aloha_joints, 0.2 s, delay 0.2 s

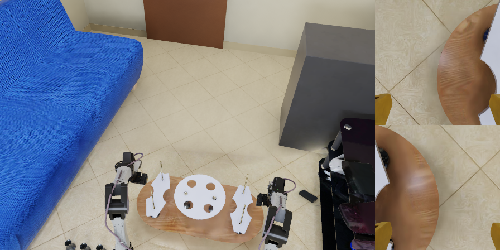R joints -12 99 66 -35 -3 -5, 380 -381 247, 37 -1 -93, -11 -99 -3, 89. L joints 9 110 83 -41 7 11, 446 363 265, 39 -5 -92, -7 -100 2, 90. Camera -531 -46 1697, 71 8 -70, 12 -99 0
[0.158, 1.922, 1.450, -0.708, 0.114, 0.197, 0.95, -0.215, 1.732, 1.145, -0.617, -0.057, -0.083, 0.95]

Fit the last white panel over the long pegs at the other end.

[0.192, 1.940, 1.511, -0.740, 0.132, 0.240, 0.96, -0.256, 1.713, 1.190, -0.647, -0.107, -0.127, 0.95]
